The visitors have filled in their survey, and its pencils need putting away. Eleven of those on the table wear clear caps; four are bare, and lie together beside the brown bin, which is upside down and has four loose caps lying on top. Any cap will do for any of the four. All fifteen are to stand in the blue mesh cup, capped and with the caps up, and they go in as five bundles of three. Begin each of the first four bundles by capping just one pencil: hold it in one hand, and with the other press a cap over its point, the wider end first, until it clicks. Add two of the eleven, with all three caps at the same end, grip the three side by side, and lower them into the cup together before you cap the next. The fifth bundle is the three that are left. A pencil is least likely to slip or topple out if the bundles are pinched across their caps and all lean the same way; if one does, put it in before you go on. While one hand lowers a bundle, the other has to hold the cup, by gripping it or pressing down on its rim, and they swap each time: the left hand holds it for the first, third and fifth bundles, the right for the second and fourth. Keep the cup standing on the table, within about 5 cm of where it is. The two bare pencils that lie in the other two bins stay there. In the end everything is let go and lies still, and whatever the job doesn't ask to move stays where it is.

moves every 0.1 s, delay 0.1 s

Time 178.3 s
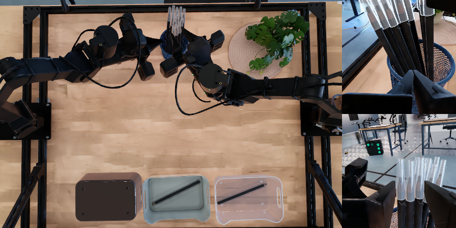C588 R501673313449514585586511550029 L491689310586538534536500407000

L499503500
L499503499
L499502499
L499503499
L500502500
R500500500500500500514 L499502500
R500500500500500500511 L499502500
R500500500500500500509 L499503500
L499503499
L499502499
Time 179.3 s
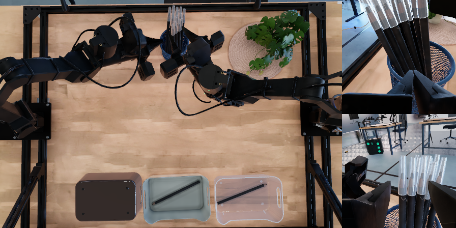C588 R501674313449515585586510550039 L491689310586538534536500407000

L499503499
R508498487 L500502500
R516496474 L499502500
R532494458 L497492499
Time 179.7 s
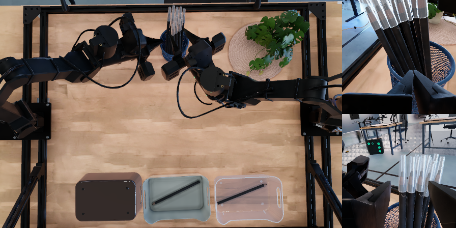C588 R504673308448515584586510551039 L491689310586538534536500407000

R544491450 L495482498
R541493457500500500505 L474480491500500501514
R534495470499500500505 L454481485500500500505
R518497487 L442487483500500500528
